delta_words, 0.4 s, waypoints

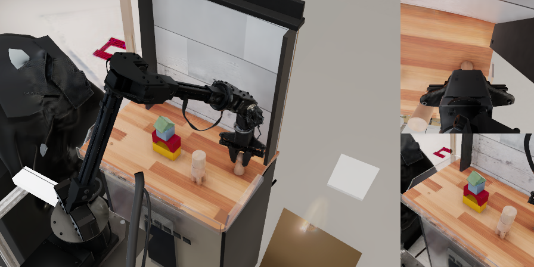R 87 793 659, 0 100 0, 91 0 -40, 19. Camera 843, 0 74 68, 100 0 0

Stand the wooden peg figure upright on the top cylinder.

R right 2 up 10 away 2 tipaway 0 close 9
